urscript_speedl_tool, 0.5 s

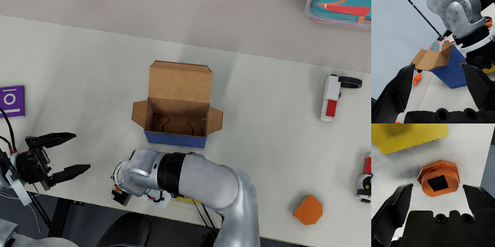R -126 872 105, -27 95 13, -46 -1 -89, 69. L -192 730 132, 96 -10 26, 25 70 -67, 62. Camera 899, 0 97 25, 100 0 0

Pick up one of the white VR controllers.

speedl(in_tool([0.019, -0.015, -0.105, -0.04, -0.07, 0.10]), a=5) # right
rq_move(40) # right
speedl(in_tool([0.000, 0.000, 0.000, 0.00, 0.00, 0.00]), a=5) # left
rq_move(61) # left
